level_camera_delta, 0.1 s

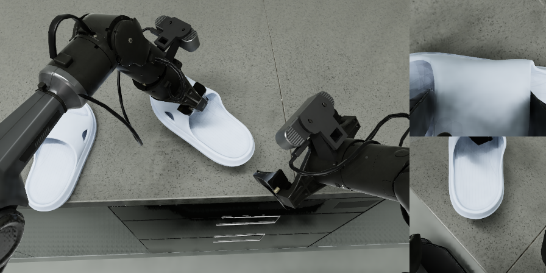R 116 469 210, -51 73 46, 67 0 74, 99. L -32 527 348, 41 88 23, 74 -17 -65, 67. Camera 633, 0 89 45, 100 0 0

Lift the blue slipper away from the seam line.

R500500500500500500501 L505487497501501495460
